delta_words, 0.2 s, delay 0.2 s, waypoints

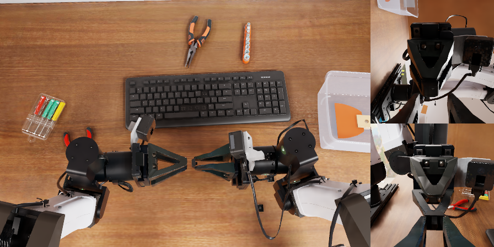R 37 713 192, -100 1 -5, -5 1 100, 16. L -2 709 190, 100 0 4, 0 -100 1, 26. Camera 897, 1 93 36, 100 -1 0

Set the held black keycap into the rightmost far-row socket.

R left 1 up 1 cw 1 close 4 L down 1 away 2 tipnear 1 open 1
